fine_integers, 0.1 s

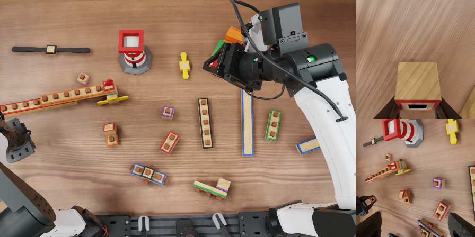R 338 -80 282, 33 58 -75, -12 -76 -64, 60. L 245 446 51, 19 15 -97, 87 43 24, 30. Camera 27 25 885, 31 -2 -95, -3 -100 1
33772,-7964,28186,-24287,2970,-3639,6014,24525,44643,5123,15930,25821,3490,3031

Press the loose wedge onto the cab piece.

35181,-5298,29849,-22013,5727,-116,6118,30483,42138,8048,19547,20840,5367,0
